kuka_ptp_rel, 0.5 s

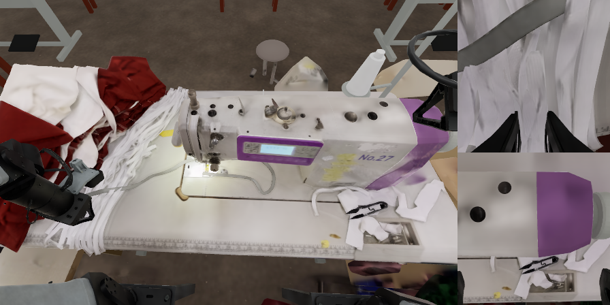R joints -13 77 98 -83 -5 -12, 275 -299 314, 46 -1 -89, 0 -100 1, 98. L joints 39 90 47 -49 0 51, 183 397 29, -2 -1 -100, -22 -97 1, 21. Camera 63 16 552, 51 4 -86, 4 -100 -3

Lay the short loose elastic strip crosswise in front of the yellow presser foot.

L: PTP_REL {A1 -0.04, A2 0.58, A3 -0.60, A4 0.47, A5 -0.16, A6 0.02}
L: GRIP(20.7)
